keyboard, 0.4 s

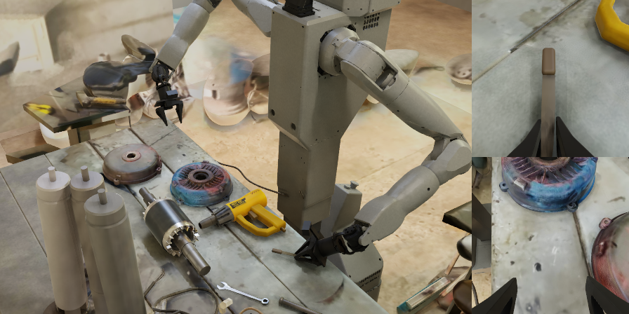R -252 1150 1933, 29 70 -65, -91 -1 -41, 59. L 202 1278 1301, -79 58 22, 27 0 96, 13. Camera 1295, 0 56 83, 100 0 0

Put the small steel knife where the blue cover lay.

R> z2 L> d1 f2 l1 z26
